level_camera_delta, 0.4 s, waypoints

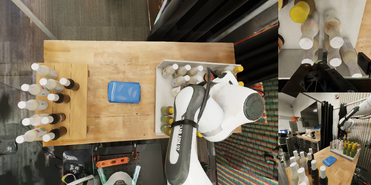R 323 661 90, -1 97 26, -100 -1 2, 52. Camera 912, 13 99 9, 99 -14 0

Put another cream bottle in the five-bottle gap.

R298482598498479498499
